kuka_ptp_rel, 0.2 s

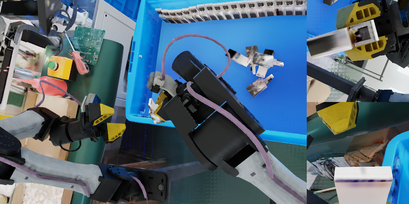R joints 42 133 55 46 -68 5, 210 169 188, -39 90 -20, 80 22 -56, 23. L joints 57 116 50 -83 48 49, 174 273 242, 31 -89 -33, 39 -20 90, 94. Camera 147 -192 882, 11 48 -87, 6 -88 -47

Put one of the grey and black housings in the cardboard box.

R: PTP_REL {A1 0.65, A2 1.72, A3 0.14, A4 6.24, A5 0.12, A6 1.63}
R: GRIP(10.2)
L: PTP_REL {A1 -0.23, A2 -0.22, A3 -0.40, A4 0.59, A5 0.23, A6 -0.36}
